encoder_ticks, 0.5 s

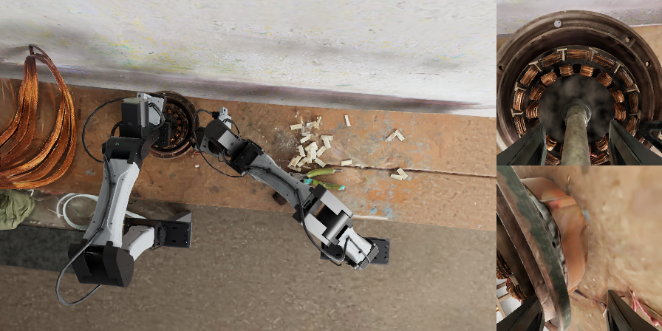R joints 55 131 93 -6 -17 76, 295 204 52, 14 73 -67, -17 -65 -74, 49. L joints 0 81 59 -45 2 3, 323 302 122, 38 -4 -92, -7 -100 2, 50. Camera 189 32 1110, 4 1 -100, 8 -100 -1
2678,3540,3102,1982,1851,2914,49,2043,2975,2717,1541,2074,2088,50

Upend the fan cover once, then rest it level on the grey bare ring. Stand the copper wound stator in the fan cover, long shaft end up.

2679,3532,3098,2010,1850,2917,49,2044,2976,2728,1550,2075,2088,50
